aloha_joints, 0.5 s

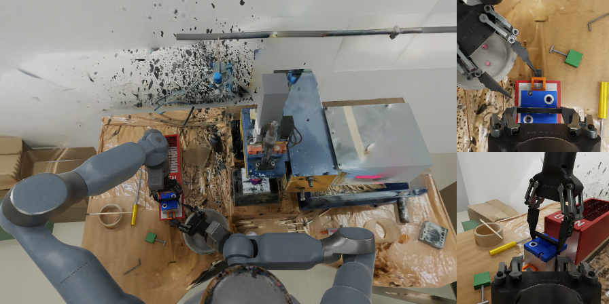R joints -19 61 -59 114 54 -14 38, 391 186 103, 59 71 -39, 77 -64 -1, 55. L joints 124 54 -71 -91 -4 -45 55, 434 220 103, -19 -1 -98, -6 100 0, 69. Camera 48 24 1187, 47 -3 -88, -5 -100 1
[2.172, 0.937, -1.233, -1.583, -0.078, -0.780, 0.964, 0.67, -0.329, 1.066, -1.035, 1.989, 0.938, -0.253, 0.661, 0.53]

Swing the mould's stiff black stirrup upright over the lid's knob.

[2.171, 0.934, -1.234, -1.580, -0.079, -0.783, 0.966, 0.83, -0.329, 1.066, -1.035, 1.989, 0.938, -0.253, 0.661, 0.53]
